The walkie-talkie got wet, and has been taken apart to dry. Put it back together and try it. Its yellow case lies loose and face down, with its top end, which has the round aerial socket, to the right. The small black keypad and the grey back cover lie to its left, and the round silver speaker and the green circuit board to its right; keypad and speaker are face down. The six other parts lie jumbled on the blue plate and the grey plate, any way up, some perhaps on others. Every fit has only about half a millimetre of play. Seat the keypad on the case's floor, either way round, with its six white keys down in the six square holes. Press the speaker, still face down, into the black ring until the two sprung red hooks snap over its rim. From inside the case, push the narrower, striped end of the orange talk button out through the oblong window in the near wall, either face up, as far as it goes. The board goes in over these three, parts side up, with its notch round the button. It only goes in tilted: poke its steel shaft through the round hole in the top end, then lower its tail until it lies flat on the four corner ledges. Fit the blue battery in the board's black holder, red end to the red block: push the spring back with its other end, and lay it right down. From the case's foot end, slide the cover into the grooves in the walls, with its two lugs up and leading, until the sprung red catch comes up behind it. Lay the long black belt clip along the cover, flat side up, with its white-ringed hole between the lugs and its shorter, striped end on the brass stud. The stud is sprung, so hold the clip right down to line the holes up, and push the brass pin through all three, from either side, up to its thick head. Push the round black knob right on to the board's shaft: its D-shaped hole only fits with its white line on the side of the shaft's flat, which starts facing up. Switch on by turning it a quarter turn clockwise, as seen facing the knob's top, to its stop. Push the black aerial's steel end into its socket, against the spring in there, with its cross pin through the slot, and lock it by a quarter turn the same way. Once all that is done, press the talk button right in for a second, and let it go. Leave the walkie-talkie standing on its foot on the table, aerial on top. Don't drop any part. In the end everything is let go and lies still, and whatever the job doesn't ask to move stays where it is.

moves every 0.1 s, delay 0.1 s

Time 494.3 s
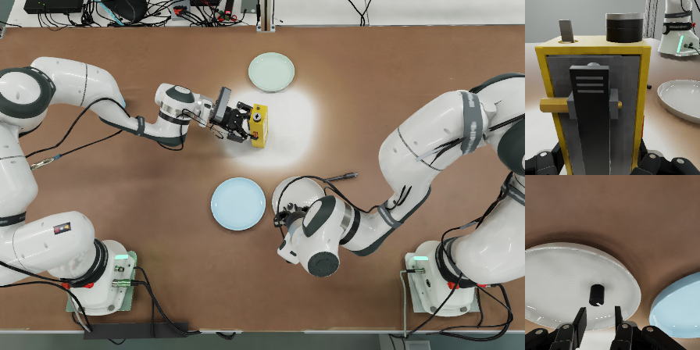C569 R519746315490587548402501478034e606610314 L496744383592531478476502403071e358649348

R497474518460495490500 L499516478498501503490
R491481512463496493500e538523543 L499516478498501503490
R485486504465497496500e527533549 L499516478498501503490
R482494495472497498500 L499516478498501503490
R484499491479498499500 L499516478498501503490
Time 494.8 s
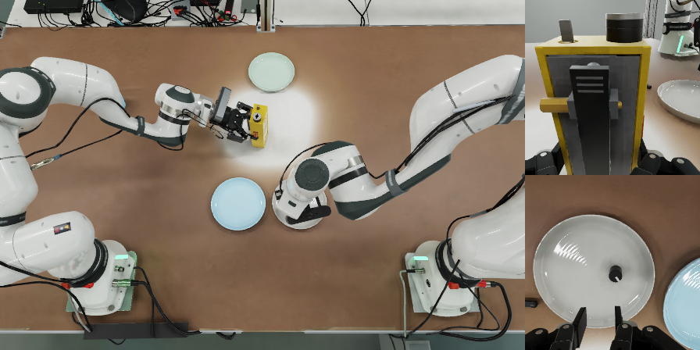C569 R521740324500599511403503474034e621610321 L496744383592531478476502403071e358649348

R487500488485498500500 L499516478498501503490
R489499489489498500500 L499516478498501503490
R491497493492499500500 L499516478498501503490
R492495496493499499500 L499516478498501503490
R492494498494499499500 L499516478498501503490
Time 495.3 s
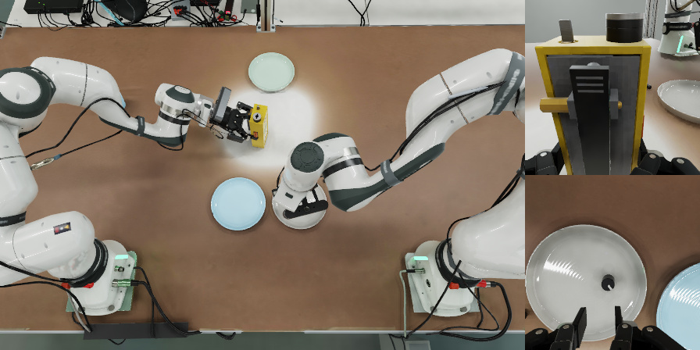C569 R520741322500600505403501474034e623614327 L496744383592531478476502403071e358649348

R492494498494499499500 L499516478499501503490
R492495497495499500500 L499516478499501503490
R494497496496499500500 L498516478498501503490
R496500496497499500500 L498516478498501503490
R498501497 L498516478498501503490
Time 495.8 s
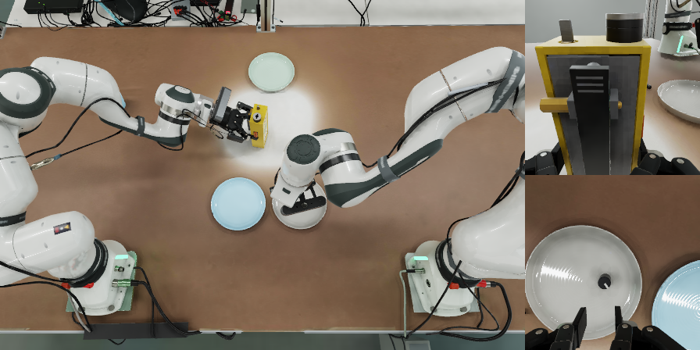C569 R518740322500600500404500473034e623615328 L496744383592531478476502403071e358649348

R500501498 L499516478499501503490
L498516478499501503490
L498516478499501503490
R501499502 L498516478498501503490
R501499502 L498516478498501503490
R501499502 L498516478498501503490
R501499502 L498516478499501503490
R501499502 L498516478499501503490
R501499502 L498516478498501503490
R501499502 L498516478498501503490
R501499502 L498516478498501503490
R501499502 L498516478499501503490
R501499502 L498516478499501503490
R501499502 L498516478499501503490
L498516478498501503490
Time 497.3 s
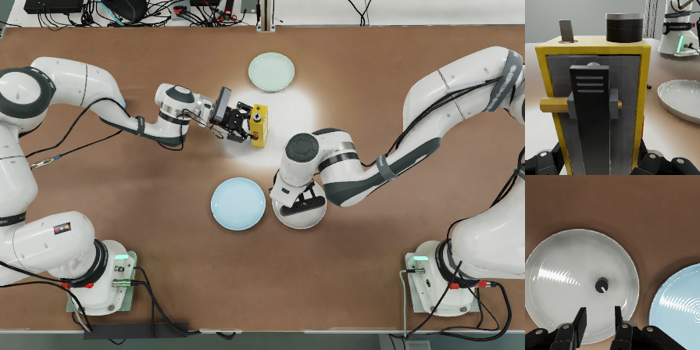C569 R517740321500600499404500473034e623616329 L496744383592531478476502403071e358649348

L498516478498501503490
L498516478498501503490
L498516478499501503490
R501501498 L498516478499501503490
R501501498 L498516478499501503490
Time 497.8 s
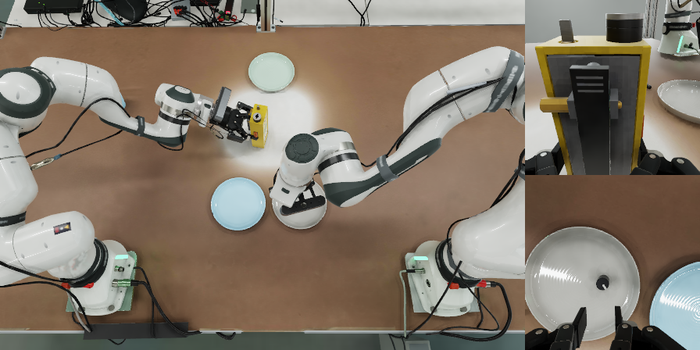C569 R517739321500600500404500473034e622616328 L496744383592531478476502403071e358649348

R501501499 L498516478498501503490
R501503495500505500506 L498516478498501503490
R502505491500510500506 L498516478498501503490
R503509488500515500506 L498516478498501503490
R504513486500517501500 L498516478499501503490
R503517489501513501500 L498516478498501503490
R502520494501509501500 L498516478499501503490
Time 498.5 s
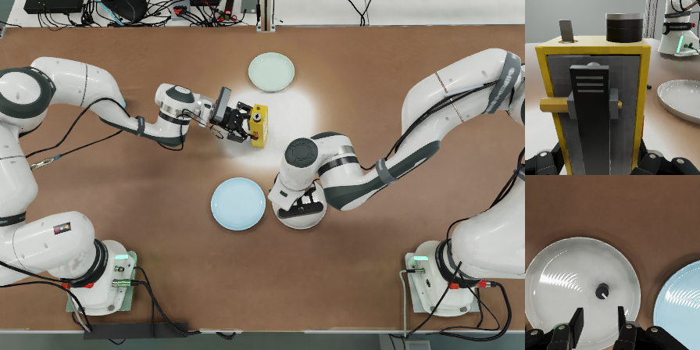C569 R518742318501600499401501485040e621616328 L496744383592531478476502403071e358649348

R500522498501505501500 L498516478498501503490
R498524500501504502500 L498516478499501503490
R497525501501503503500 L498516478499501503490
R496526501502502503500 L498516478499501503490
R495525501502501503500 L498516478499501503490
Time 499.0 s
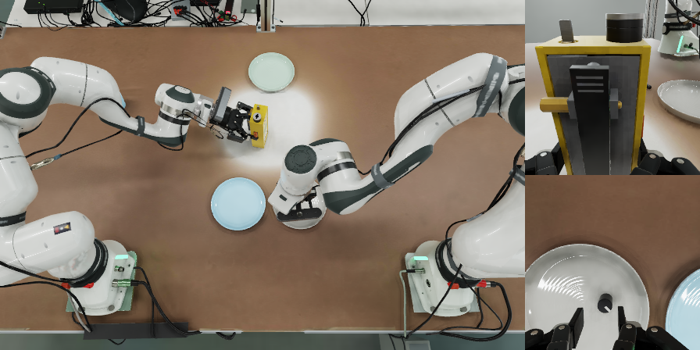C569 R520749317502600499401502489040e617617328 L496744383592531478476502403071e358649348

R494523499501501503500 L498516478499501503490
R493521497501501503500 L498516478498501503490
R492519496500501503500 L498516478498501503490
R492517496500501503500 L498516478498501503490
R492516495499501504500 L498516478498501503490
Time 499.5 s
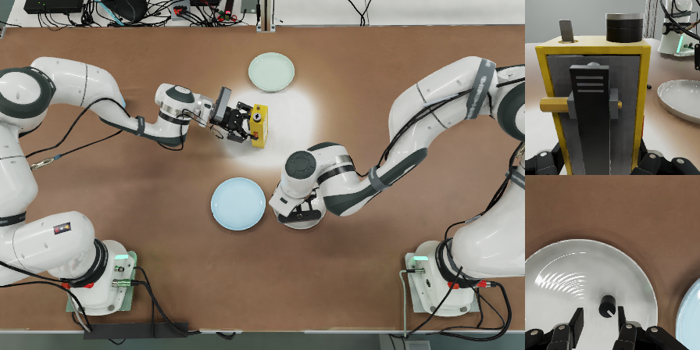C569 R521754318503600501401503489040e615618328 L496744383592531478476502403071e358649348

R492516495499501504500 L498516478498501503490
R492515495498501504500 L498516478499501503490
R492515494498501503500 L498516479499501503490
R492515493498501503500 L498516479499501503490
R492514493498501504500 L498516479499501503490
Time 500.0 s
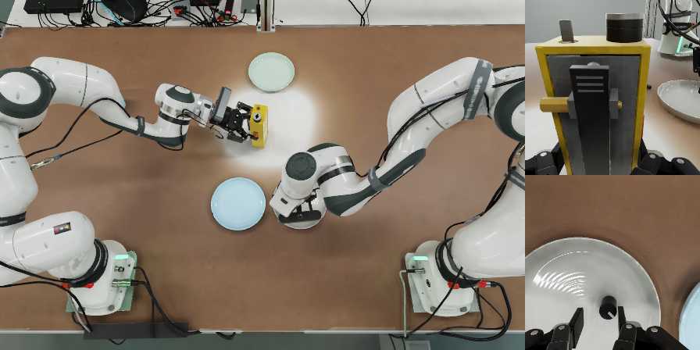C569 R521755318503600501401503489040e614618328 L496744383592531478476502403071e358649348

R491513494499501504500 L498516479499501503490
R491513494499501504500 L498516479499501503490
R492512494498501503500 L498516479499501503490
R492512493498501503500 L498516479499501503490
R493511494498501503500 L498516479499501503490
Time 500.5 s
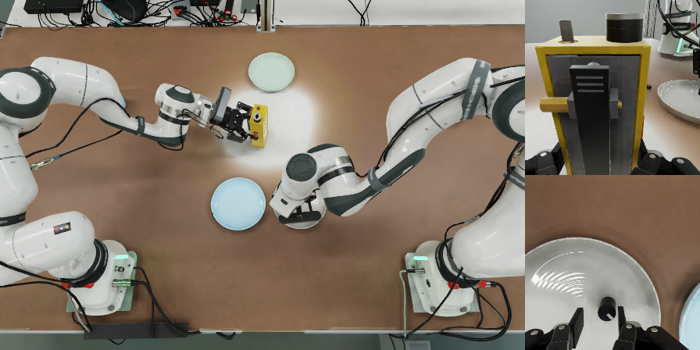C569 R521756318502600501401502489040e614619329 L496744383592531478476502403071e358649348

R494509495 L498516479499501503490
R495506497 L498516479499501503490
R497502499 L498516479499501503490
R498499501 L498516479499501503490
R500497502 L498516479499501503490
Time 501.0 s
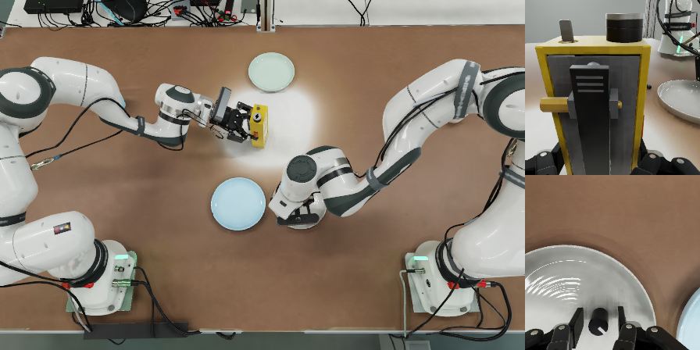C569 R518759316499600498400499490040e614623332 L496744383592531478476502403071e358649348

R502497502 L498516479499501503490
R502497502 L498516479499501503490
R502497502 L498516479499501503490
R502497502 L498516479499501503490
R503497502 L498516479499501503490
R503497502 L498516479499501503490
R503497502 L498516479499501503490
R503497502 L498516479499501503490
R503498501 L498516479499501503490
R503499500 L498516479499501503490
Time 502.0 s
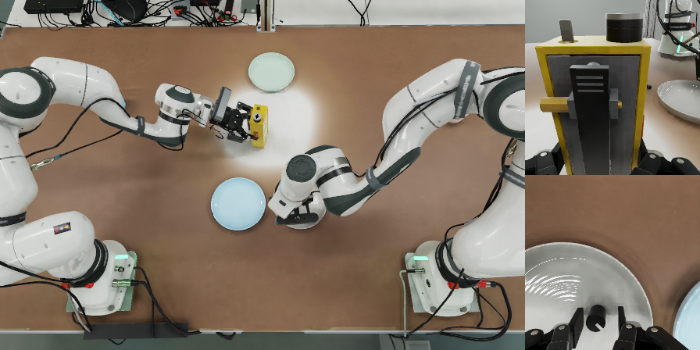C569 R518759317499600500401499490040e614623332 L496744383592531478476502403071e358649348

R504500498 L498516479499501503490
R504501497 L498516479499501503490
R503501498 L498516479499501503490
R502501499 L498516479499501503490
L498516479499501503490
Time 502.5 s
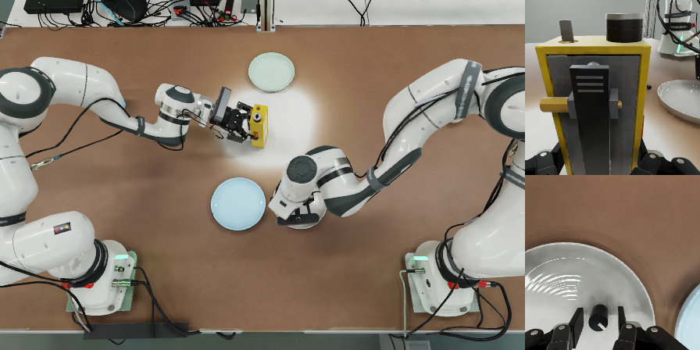C569 R519759317500600500401500489040e614622331 L496744383592531478476502403071e358649348

L498516479499501503490
L498516479499501503490
R500500500500500500460 L498516479499501503490
R500500500499500500460 L498516479499501503490
R500500500500500500460 L498516479499501503490
R500500500500500500475 L498516479499501503490
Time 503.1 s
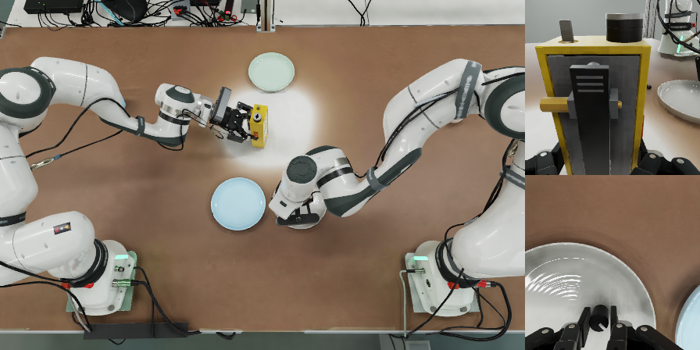C569 R519759317500600500401500489020e614622331 L496744383592531478476502403071e358649348

R500500500499500500480 L498516479499501503490
R500500500499500500480 L498516479499501503490
R500500500499500500480 L498516479499501503490
L498516479499501503490
L498516479499501503490
L498516479499501503490
L498516479499501503490
L498516479499501503490
L498516479499501503490
L498516479499501503490
R499500498 L498516479499501503490
R499500498 L498516479499501503490
R499500498 L498516479499501503490
R499500498 L498516479499501503490
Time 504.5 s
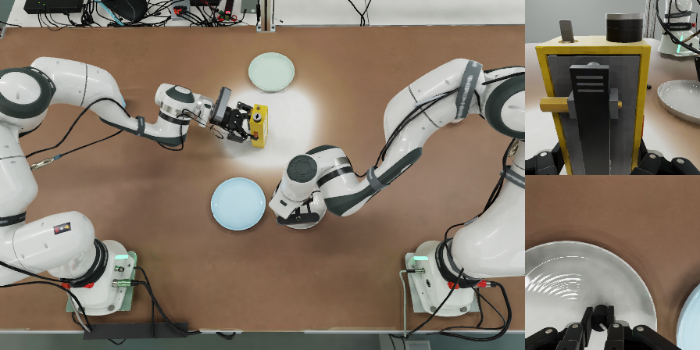C569 R519759317500600500401500490020e614622331 L496744383592531478476502403071e358649348

L498516479499501503490
L498516479499501503490
L498516479499501503490
L498516479499501503490
R500497499 L498516479499501503490
R500492499 L498516479499501503490
R500481500 L498516479499501503490
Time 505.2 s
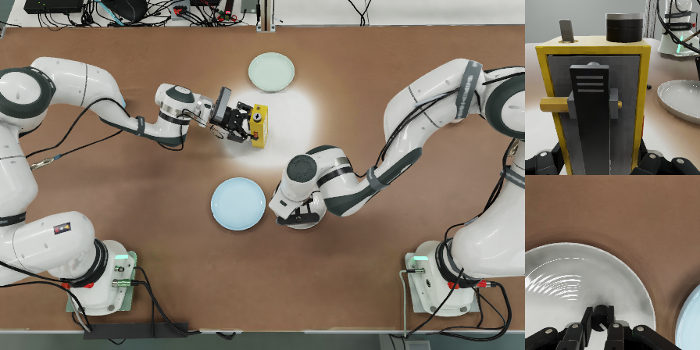C569 R519758317500600499401499489020e615622331 L496744383592531478476502403071e358649348

R501472501 L498516479499501503490
R501457506 L498516479499501503490
R502446511503499500490 L498516479499501503490
R501434520504498500490 L498516479499501503490
R501426526506497500490 L498516479499501503490
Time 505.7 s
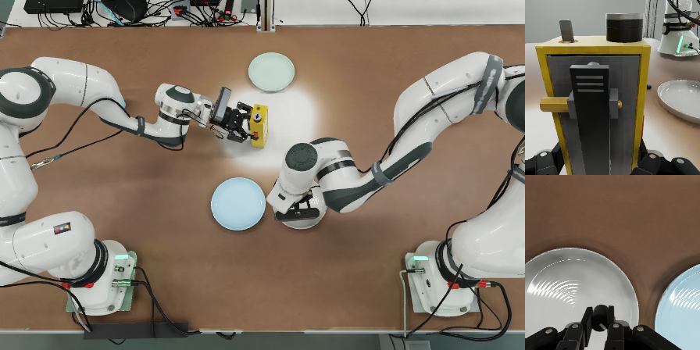C569 R516742316498600495401498489020e622618329 L496744383592531478476502403071e358649348

R499420532506496500490 L498516479499501503490
R495416536506495500490 L498516479499501503490
R490421543505494501490 L498516479499501503490
R485428548505494501490 L498516479499501503490
R479446560504492502490e496497496 L498516479499501503490
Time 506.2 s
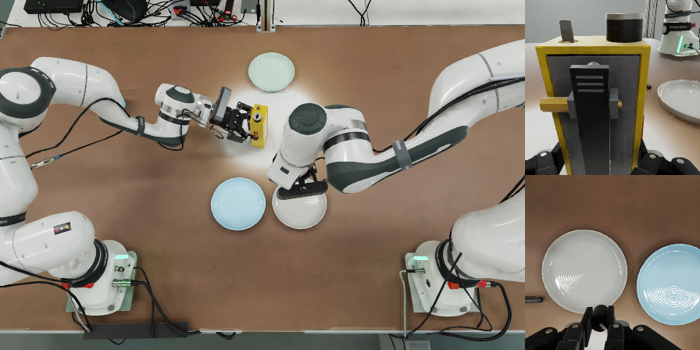C569 R515712327497600498402497480020e631611324 L496744383592531478476502403071e358649348

R475460568504491502490 L498516479499501503490
R470477579504489503490 L498516479499501503490
R465489586504488503490 L498516479499501503490
R461496589503486503490 L498516479499501503490
R458500591503486504490 L498516479499501503490
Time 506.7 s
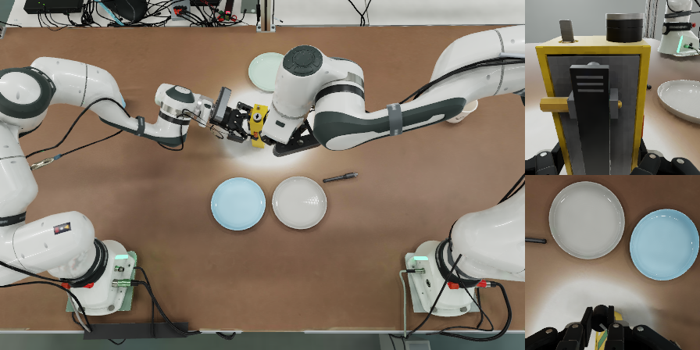C569 R507701355492600502407493464020e627614326 L496744383592531478476502403071e358649348

R458505588503486504490 L498516479499501503490
R460510585503487504490 L498516479499501503490
R466516570503490502490 L498516479499501503490
R471519558503493501490 L498516479499501503490
R479520539503496500490 L498516479499501503490
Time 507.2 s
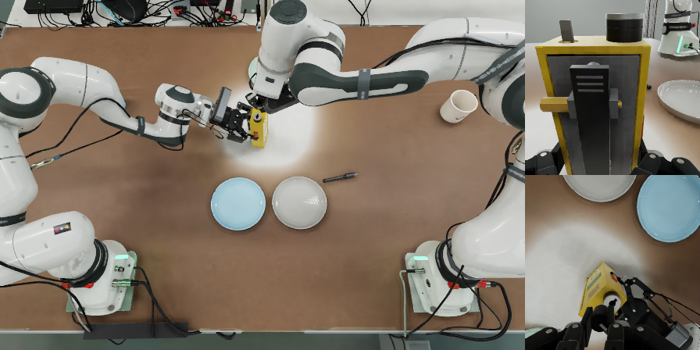C569 R496702381486599502415489449020e618625334 L496744383592531478476502403071e358649348

R486518526503498499490 L498516479499501503490
R491513517503500499490 L498516479499501503490
R495509514504501498490 L498516479499501503490
R497506513505501498490 L498516479499501503490
R497506513505501498490 L498516479499501503490
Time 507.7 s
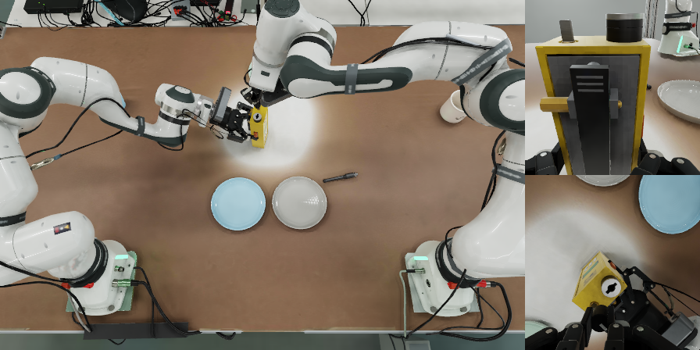C569 R493705385485599500416487447020e614630337 L496744383592531478476502403071e358649348

R497506513505501498490 L498516479499501503490
R497506513505501498490 L498516479499501503490
R497506510503501498490 L498516479499501503490
R497505506 L498516479499501503490
R497504504 L498516479499501503490
R499502502 L498516479499501503490
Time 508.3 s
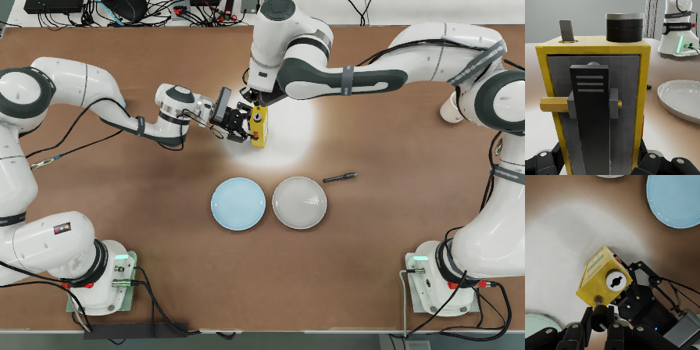C569 R492706388487599503416491446020e612632337 L496744383592531478476502403071e358649348

Re500497498 L498516479499501503490
L498516479499501503490
R501498499 L498516479499501503490
R500497498 L498516479499501503490
R500497498 L498516479499501503490
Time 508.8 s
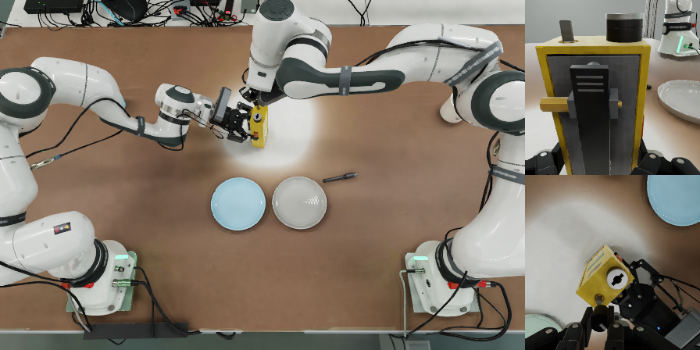C569 R492707388487599503416491447020e611632338 L496744383592531478476502403071e358649348

R500497498 L498516479499501503490
R501497498 L498516479499501503490
R501497499 L498516479499501503490
R501498498 L498516479499501503490
R502499498 L498516479499501503490
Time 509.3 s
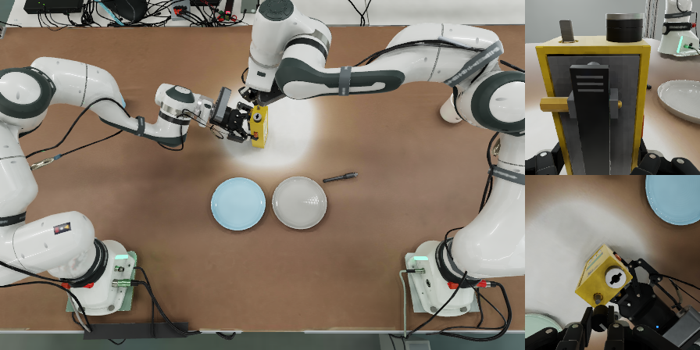C569 R492706388487599504416491447020e611632337 L496744383592531478476502403071e358649348

R501500498 L498516479499501503490
R501501498 L498516479499501503490
R501502498 L498516479499501503490
R501502498 L498516479499501503490
R501502498 L498516479499501503490
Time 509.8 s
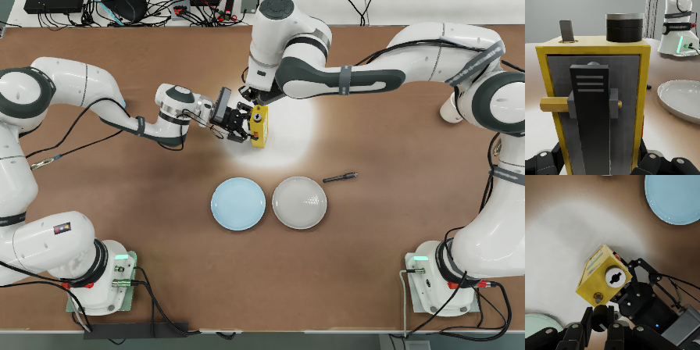C569 R492706388487599504415491447020e611631337 L496744383592531478476502403071e358649348

R501501499 L498516479499501503490
L498516479499501503490
L498516479499501503490
L498516479499501503490
R503502501500501501490 L498516479499501503490
R505504501500501502490 L498516479499501503490
R507506500500502503490 L498516479499501503490
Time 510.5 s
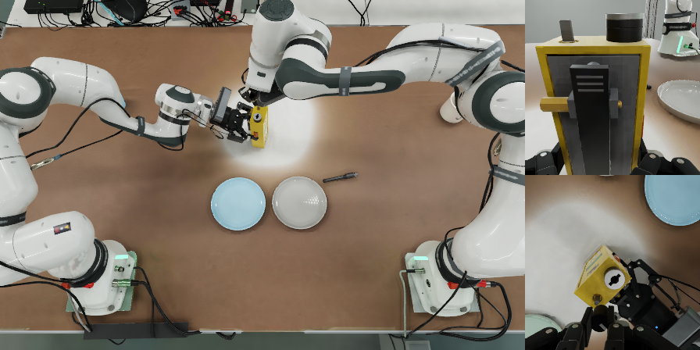C569 R492707388486599504416490447020e612631337 L496744383592531478476502403071e358649348

R509506499500503503490 L498516479499501503490
R508504498500503502490 L498516479499501503490
R506502496 L498516479499501503490
R503501495 L498516479499501503490
R501499495 L498516479499501503490
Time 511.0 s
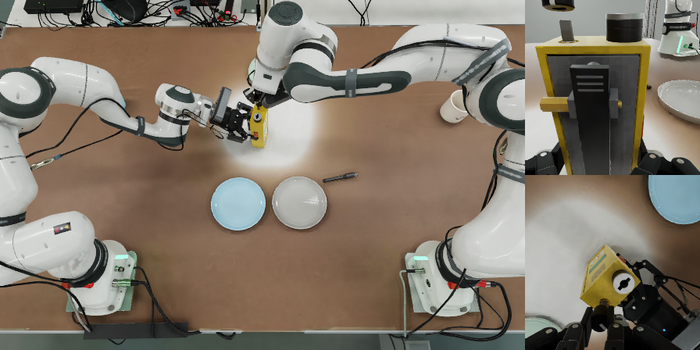C569 R494710388484599504415488448020e615630338 L496744383592531478476502403071e358649348

R500499496 L498516479499501503490
R500499497 L498516479499501503490
R500499498 L498516479499501503490
R500498499 L498516479499501503490
R500498499 L498516479499501503490
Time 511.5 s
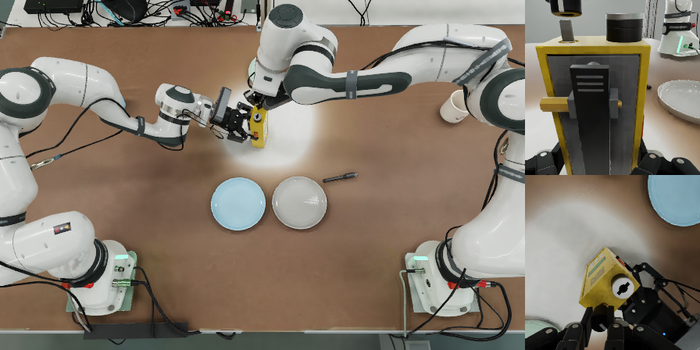C569 R494710388484599504415488448020e616630338 L496744383592531478476502403071e358649348

R500497499 L498516479499501503490
R500497499 L498516479499501503490
R500498500 L498516479499501503490
L498516479499501503490
L498516479499501503490
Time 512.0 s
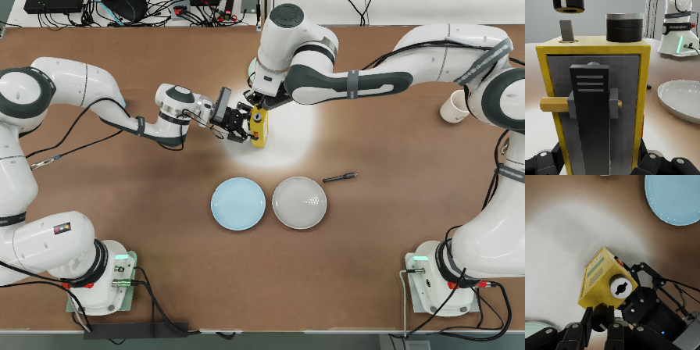C569 R494710387484599503415487450020e616630338 L496744383592531478476502403071e358649348

L498516479499501503490
L498516479499501503490
L498516479499501503490
L498516479499501503490
L498516479499501503490
L498516479499501503490
L498516479499501503490
L498516479499501503490
L498516479499501503490
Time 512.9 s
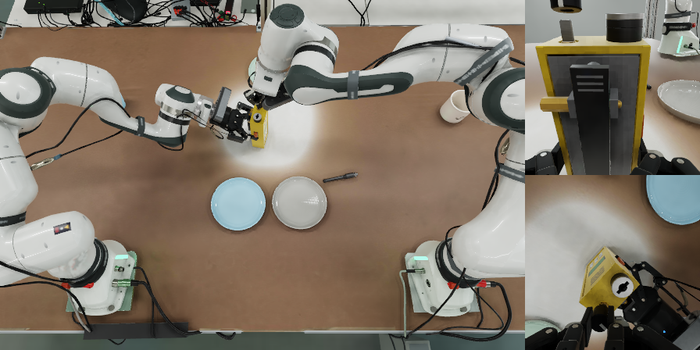C569 R495710388484599504415488449020e617630338 L496744383592531478476502403071e358649348

R499502500499500501490 L498516479499501503490
R499503500499500502490 L498516479499501503490
R499504499499499503490 L498516479499501503490
R499504499499499504490 L498516479499501503490
R499504499499499503490 L498516479499501503490
R499503499 L498516479499501503490
R497503500 L498516479499501503490
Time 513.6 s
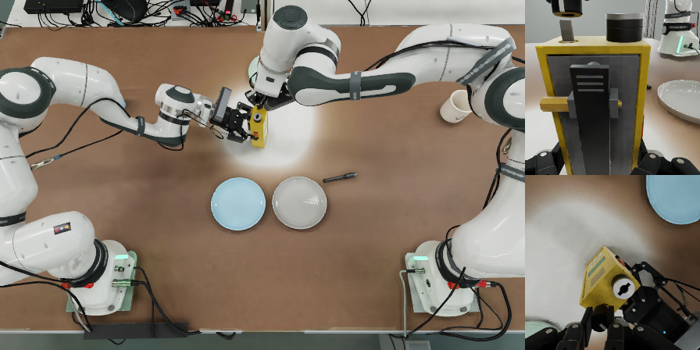C569 R495711387482598504415487449020e618630338 L496744383592531478476502403071e358649348

R496502500 L498516479499501503490
R495502500 L498516479499501503490
R495503500 L498516479499501503490
R495503500 L498516479499501503490
R495503500 L498516479499501503490
R494503500 L498516479499501503490
R494504501 L498516479499501503490
R494504501 L498516479499501503490
R494503501 L498516479499501503490
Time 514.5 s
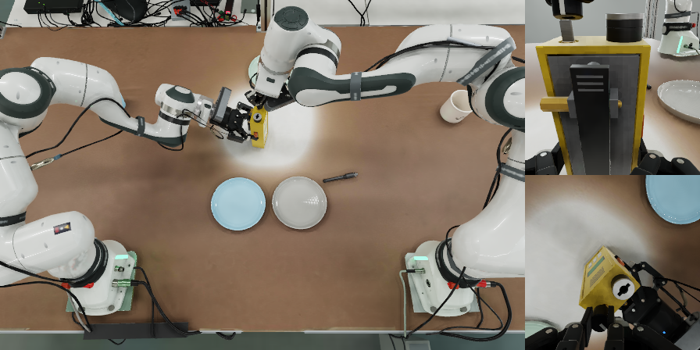C569 R495711387481598504415486449020e618630338 L496744383592531478476502403071e358649348

R494502501 L498516479499501503490
R494502501 L498516479499501503490
R494502501 L498516479499501503490
R494502501 L498516479499501503490
R493502501 L498516479499501503490
R493502502 L498516479499501503490
R493503502499500499490 L498516479499501503490
R494503502498500496490 L498516479499501503490
R496504502498500494490 L498516479499501503490
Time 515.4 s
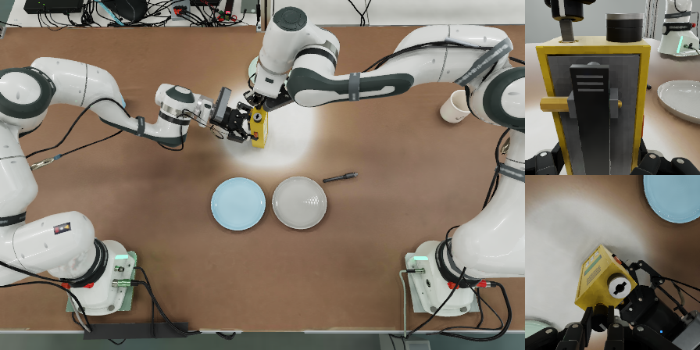C569 R493711388481598504415486449020e616631338 L496744383592531478476502403071e358649348

R497504501498500492490 L498516479499501503490
R497503500497500492490 L498516479499501503490
R497502500497500492490 L498516479499501503490
R497502500496499492490 L498516479499501503490
R497502500496499492490 L498516479499501503490
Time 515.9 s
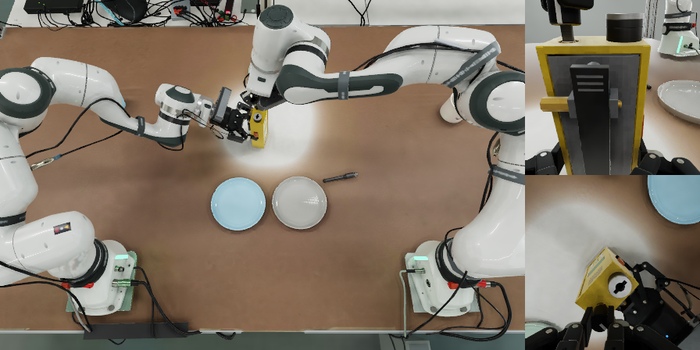C569 R493712388490599503413493450020e610633338 L496744383592531478476502403071e358649348

R497502500496499492490 L498516479499501503490
R497502500496498492490 L498516479499501503490
R498503500496498494490 L498516479499501503490
R498503499496498495490 L498516479499501503490
R498503499496498496490 L498516479499501503490
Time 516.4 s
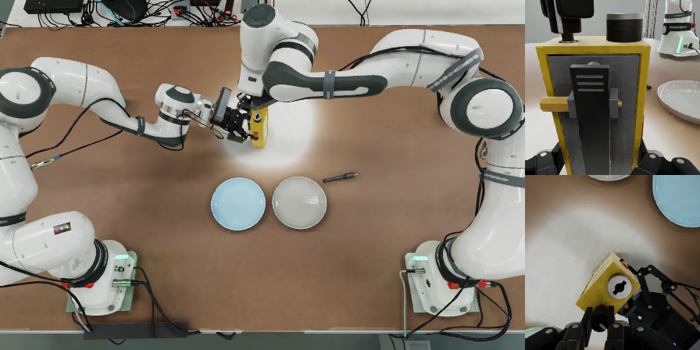C569 R493714388499600502413500451020e603636336 L496744383592531478476502403071e358649348

R499502500496498497490 L498516479499501503490
R499502499497497497490 L498516479499501503490
R499504499497497497490 L498516479499501503490
R499505499497497497490 L498516479499501503490
R499507499496498497490 L498516479499501503490
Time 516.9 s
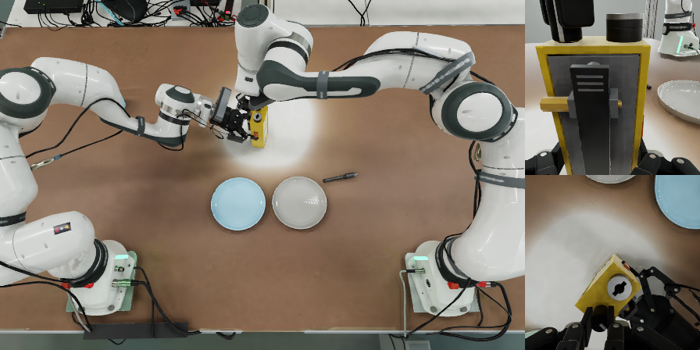C569 R493714388503600501413503451020e600638336 L496744383592531478476502403071e358649348

R499507499496498497490 L498516479499501503490
R499507499497498498490 L498516479499501503490
R499507499497497499490 L498516479499501503490
R500507498497497499490 L498516478499501503490
R500507498497497499490 L498516478499501503490
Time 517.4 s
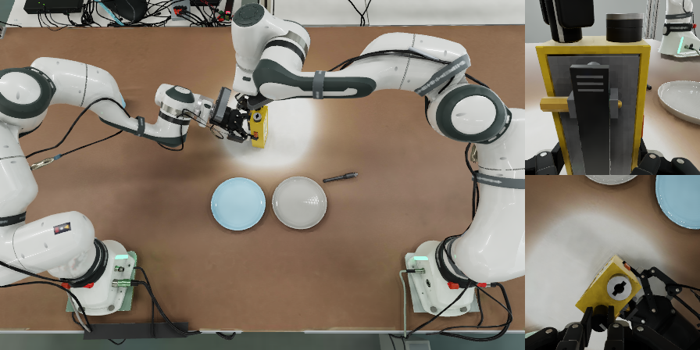C569 R493714388504600500413504451020e598639335 L496744383593531478477501403071e358649348

R500507498497497499490 L498516478499501503490
R500507498497497499490 L498516478499501503490
R500507498497498499490 L498516478499501503490
R500507498497498499490 L498516478499501503490
R500507498497498499490 L498516478499501503490
R500507498497502499490 L498516478499501503490
R500507498497506499490 L498516478499501503490
R500507498497514500490 L498516478499501503490
R500508498497520500490 L498516478499501503490
R501508498497524500490 L498516478499502503490
R500508498497526500490 L498516478499502503490
R501508498497527500490 L498516478499502503490
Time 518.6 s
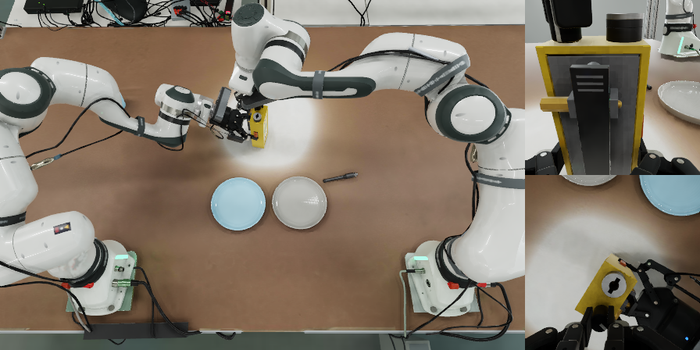C569 R492714388504600500404504472020e598639335 L496744383593531478477501403071e358649348

R501508498497528500490 L498516478499502503490
R501508498497528500490 L498516478499502503490
R501508498498527500490 L498516478499502503490
R501508498498527501490 L498516478499502503490
R501508498498527501490 L498516478499502503490
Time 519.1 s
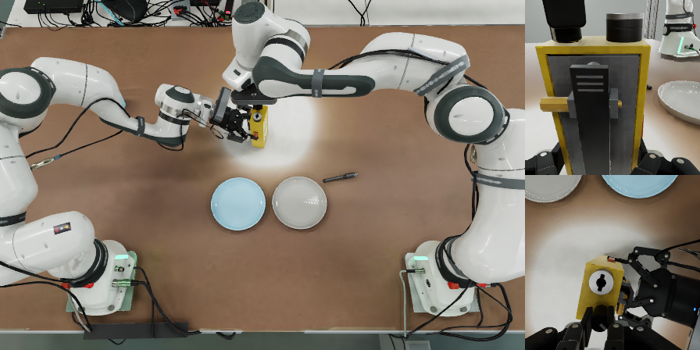C569 R492714388503600498400503507020e597639335 L496744383593531478477501403071e358649348

R501508497498527501490 L498516478499502503490
R501508497498527501490 L498516478499502503490
R501508497499527501490 L498516478499502503490
R501508497499527501490 L498516478499502503490
R502508497499528501490 L498516478499502503490
